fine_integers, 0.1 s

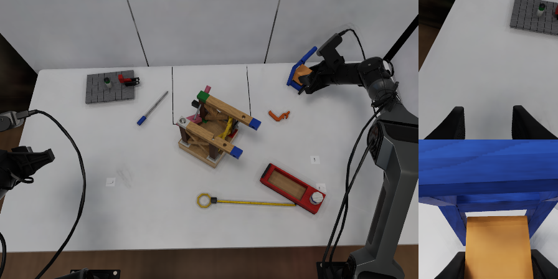R 591 -302 60, 52 48 -70, 68 -73 0, 40. L 240 378 312, 66 20 -72, 29 -96 0, 32. Camera 1 4 861, 43 1 -90, -3 -100 -2
59069,-30158,5980,-24820,-9734,-10353,3972,23967,37808,31189,-27861,-4118,-11173,3200

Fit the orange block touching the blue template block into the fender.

59192,-30171,6089,-24538,-10166,-10235,0,23976,37779,31207,-27867,-4125,-11185,3274
